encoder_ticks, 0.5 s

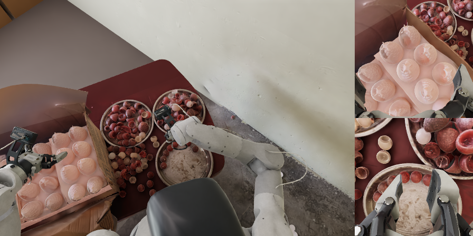R joints -21 -69 20 -97 -32 42 87, 463 14 118, 37 23 -90, 47 -88 -3, 35. L joints 128 -29 -162 -118 -7 -19 -76, 360 439 342, 75 -30 -58, -39 -92 -2, 126. Camera 43 17 1169, 42 -3 -91, -9 -100 -1
1810,1260,2274,945,1686,2522,3037,35,3503,1713,201,703,1965,1836,1188,126

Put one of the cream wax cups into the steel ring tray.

1858,1124,2199,1142,1784,2494,3005,34,3503,1713,201,703,1965,1836,1188,126
